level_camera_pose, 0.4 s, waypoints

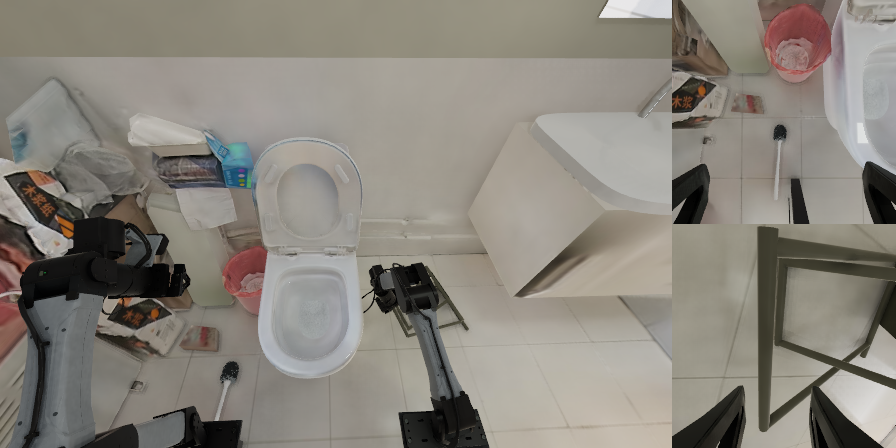R 263 1078 507, 42 90 8, 83 -42 37, 44. L -389 550 313, -3 88 47, 100 1 5, 98. Camera 1250, 1 74 67, 100 -1 0
R566770377542590508583458537044 L403637328497588547600501505098

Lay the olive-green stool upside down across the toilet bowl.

R564773376547588506584454529045
